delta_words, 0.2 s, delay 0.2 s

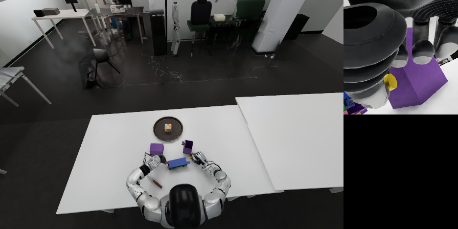R 129 1022 426, -79 55 27, 17 61 -77, 13, tips -5 -86 128, -7 -113 129, 4 -79 86, 19 -84 84, 33 -87 74. L -62 1021 385, 60 75 -29, -21 50 84, 13, tips -9 83 132, -12 109 132, -1 79 85, 14 83 83, 28 83 77. Camera 1062, -1 77 64, 100 2 0

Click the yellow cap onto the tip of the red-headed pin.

R left 6 up 2 near 3 tipaway 0 close 13t500500500m500500500r500500500 L right 0 tipaway 0 close 13t500500500i500500500
